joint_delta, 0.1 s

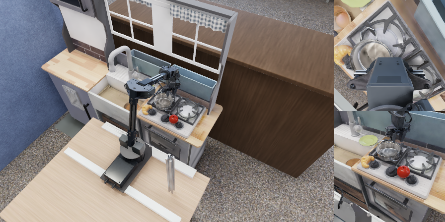R joints 1 16 5 9 67 -56, 351 25 80, -1 10 -99, 80 -60 -7, 27. Camera -341 -388 958, 52 33 -79, 53 -85 0

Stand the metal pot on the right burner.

R485555436490571518501
